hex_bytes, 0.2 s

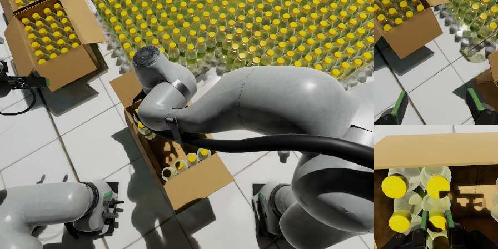R -116 756 286, 0 100 -4, 48 -4 -88, 30. L -488 527 295, 0 88 48, 100 0 0, 91. Camera 929, -4 96 28, 100 4 0

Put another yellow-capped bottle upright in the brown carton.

7FC8018087F58027F3FFD800800800800800800000
